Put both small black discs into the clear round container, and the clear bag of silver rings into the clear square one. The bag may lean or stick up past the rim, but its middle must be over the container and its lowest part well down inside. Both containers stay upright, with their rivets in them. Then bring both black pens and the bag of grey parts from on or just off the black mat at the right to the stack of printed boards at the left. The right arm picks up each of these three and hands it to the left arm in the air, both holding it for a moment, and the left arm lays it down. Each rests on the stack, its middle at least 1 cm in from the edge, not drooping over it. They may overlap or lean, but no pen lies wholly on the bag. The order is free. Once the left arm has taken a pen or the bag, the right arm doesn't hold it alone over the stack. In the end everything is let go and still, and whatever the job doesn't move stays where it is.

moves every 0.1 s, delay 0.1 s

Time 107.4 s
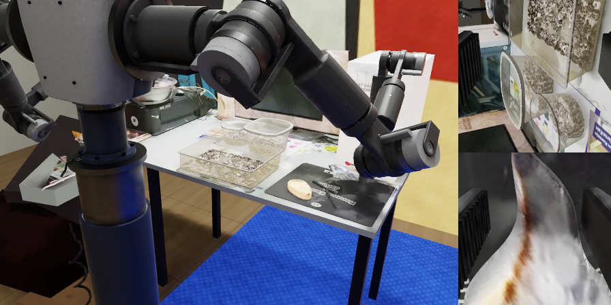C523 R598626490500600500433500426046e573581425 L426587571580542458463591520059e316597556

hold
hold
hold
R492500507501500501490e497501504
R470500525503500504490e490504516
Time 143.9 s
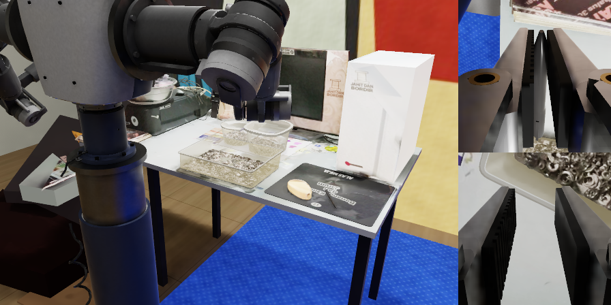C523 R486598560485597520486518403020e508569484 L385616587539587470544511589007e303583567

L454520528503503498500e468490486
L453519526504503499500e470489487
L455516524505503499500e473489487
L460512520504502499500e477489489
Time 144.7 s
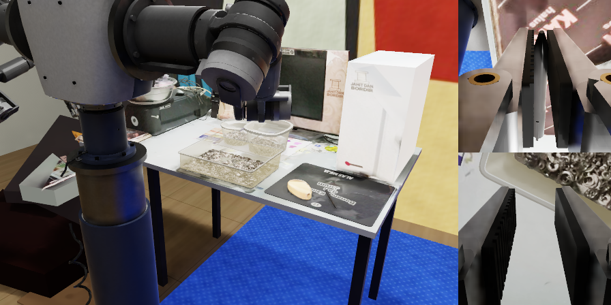C523 R486598560485597520486518403020e508569484 L359626603541588476551500586007e286577559

hold
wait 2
L500506500500501500490
L500511500
L500509500
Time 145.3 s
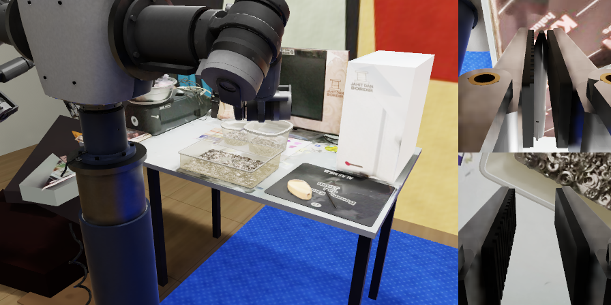C523 R486598560485597520486518403020e508569484 L358627603541588476552499585007e286577559

L500505500
L500504500
L500503499500500500514
L500501499500500500511
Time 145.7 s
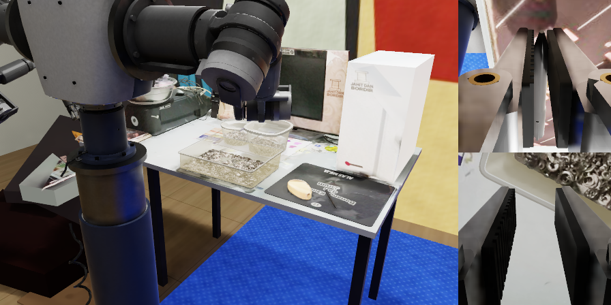C523 R486598560485597520486518403020e508569484 L358629603541588476552500585007e286577558

L500500500500500500509
hold
hold
hold
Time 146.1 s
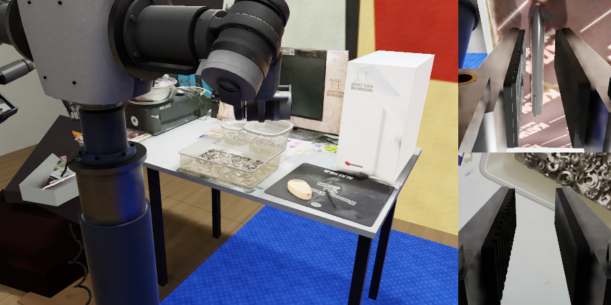C523 R486598560485597520486518403020e508569484 L358629603541588475552500585015e286577558

L500495500
L500488500
L500489501
L499488502500500500517
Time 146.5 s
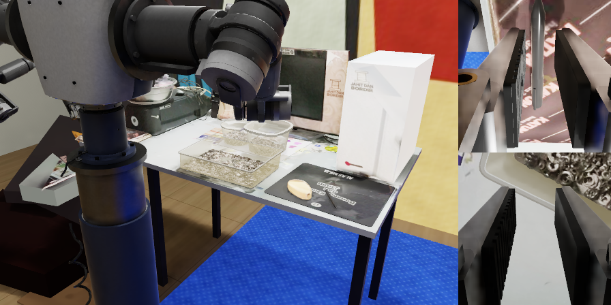C523 R486598560485597520486518403020e508569484 L358627603541588475552500586015e286577559

L498486502500500500517
L498485503501500500512
L498486502
L498490502
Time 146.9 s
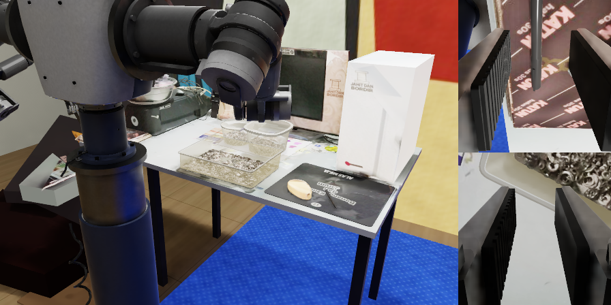C523 R486598560485597520486518403020e508569484 L358621604540588475552500586030e286575560

L499496501
hold
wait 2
L504493491499499500500e501502500
L511478471496498501500e503505498
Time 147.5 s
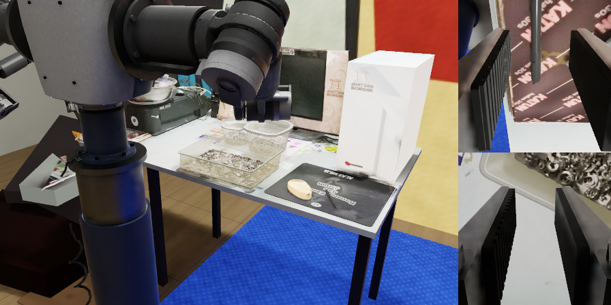C523 R486598560485597520486518403020e508569484 L358619603540588476551500586030e286575561

L514469457496498502500e505508497
L510476465498499501500e504507497
L504490484e502503498
L501498497
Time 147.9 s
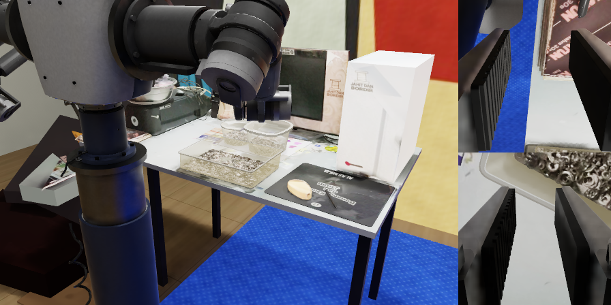C523 R486598560485597520486518403020e508569484 L362609590540588473549505587030e287577560

hold
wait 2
L504502500499499501500e504503502
L517508499498497501500e516510506
L535513498496496502500e532519510
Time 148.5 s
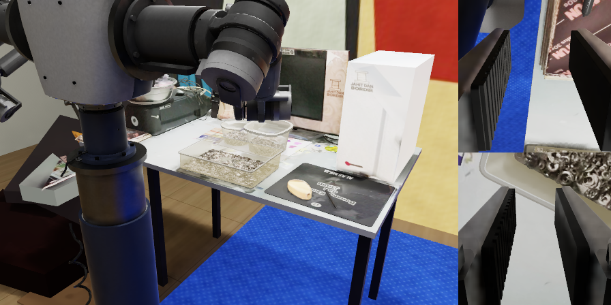C523 R486598560485597520486518403020e508569484 L364611590539588472546507588030e292580561

L554516495495495503500e550525515
L572515494495494503500e566527518
L587510490496494503500e581525520
L598501486497495504500e593518520
